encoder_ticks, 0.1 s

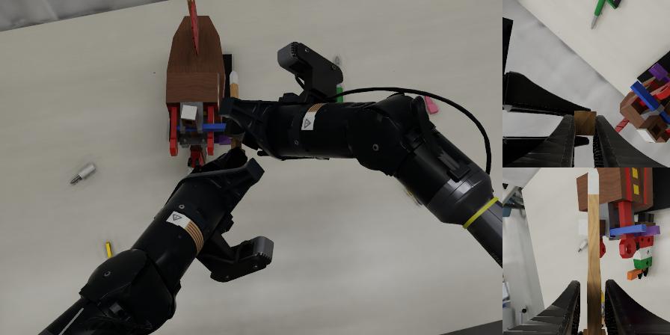R joints 31 94 -80 28 43 35, 348 -7 267, 38 60 -71, -16 -71 -69, 17. L joints -50 80 -57 45 19 71, 306 11 271, 71 -48 -51, -4 70 -72, 14. Camera 76 18 904, 33 -4 -94, -13 -99 0
2406,3120,1135,2369,2540,2447,17,1480,2962,1401,2562,2267,2858,14

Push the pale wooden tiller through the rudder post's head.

2392,3092,1137,2365,2571,2449,16,1480,2962,1401,2562,2267,2859,2
